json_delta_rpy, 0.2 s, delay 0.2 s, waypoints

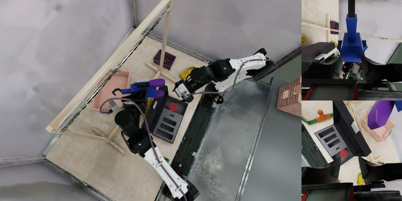R 203 -99 242, 47 60 -65, 87 -46 19, 63. L 344 13 361, 40 -88 -26, 14 -22 97, 62. Camera 206 209 1007, 14 -27 -95, -89 -46 0

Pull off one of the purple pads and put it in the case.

{"right": {"position": {"x": 45.7, "y": 14.9, "z": 125.5}, "rotation": {"roll": 33.0, "pitch": 0.9, "yaw": -22.0}, "grip": 0.70}, "left": {"position": {"x": 0.4, "y": 0.3, "z": 0.0}, "rotation": {"roll": 0.0, "pitch": -0.1, "yaw": -0.2}, "grip": 0.24}}
